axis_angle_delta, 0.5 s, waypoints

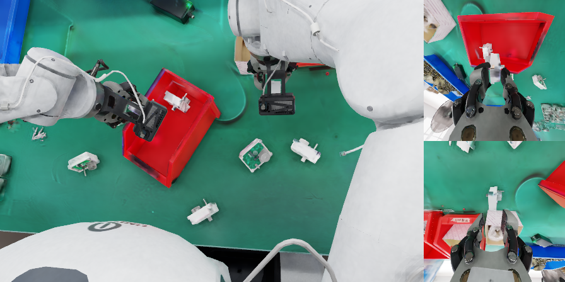R 455 -153 113, -9 -2 -100, -1 100 -1, 39. L 364 129 197, 15 -18 -97, -84 49 -22, 22. Camera 151 -200 850, 21 24 -95, 5 -97 -23

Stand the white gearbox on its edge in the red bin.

right position: 0.0 0.0 0.0; rotation: -0.50 0.43 0.75 0.1; gripper: 3.9
left position: 0.8 -0.6 -2.3; rotation: 0.71 0.70 0.05 6.6; gripper: 0.0
